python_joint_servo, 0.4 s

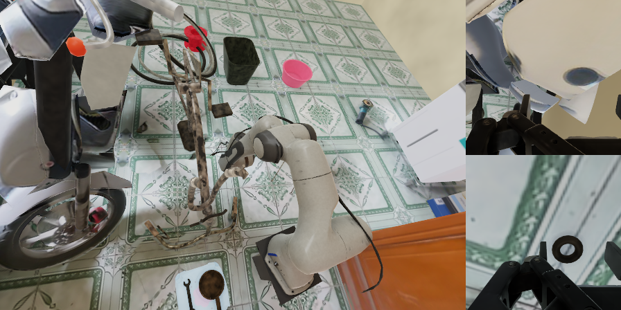R joints -2 69 1 -103 -2 177 -9, 572 -399 48, 9 2 -100, -15 99 0, 63. L joints 0 -34 38 -115 3 108 38, 357 734 829, 46 -1 -89, 3 100 0, 87. Camera 81 -3 1218, 39 -34 -86, -37 -91 19
right.servo_j([-0.035, 1.210, 0.012, -1.793, -0.041, 3.098, -0.162])
right.gripper.move(0.063)
left.servo_j([0.008, -0.595, 0.667, -2.005, 0.048, 1.893, 0.660])
left.gripper.move(0.087)

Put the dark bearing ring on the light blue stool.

right.servo_j([-0.036, 1.193, 0.014, -1.767, -0.053, 3.083, -0.170])
right.gripper.move(0.062)
